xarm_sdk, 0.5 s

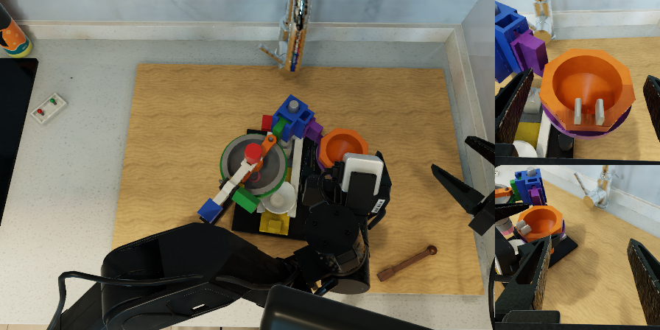R 440 -146 246, 57 78 -24, 80 -60 -2, 60. L 441 -16 175, 96 13 -23, 14 -99 1, 86. Camera 194 62 706, 34 10 -93, 27 -96 0
right.set_servo_cartesian([440.4, -145.6, 245.8, -174.6, -76.3, 48.2])
right.set_gripper_position(548)
left.set_servo_cartesian([441.1, -16.0, 175.2, 177.0, -76.6, 10.8])
left.set_gripper_position(791)

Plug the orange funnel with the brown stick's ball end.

right.set_servo_cartesian([408.0, -141.1, 213.2, -198.2, -55.5, 84.0])
right.set_gripper_position(483)
left.set_servo_cartesian([417.6, -22.5, 200.3, 195.3, -77.7, -14.7])
left.set_gripper_position(799)
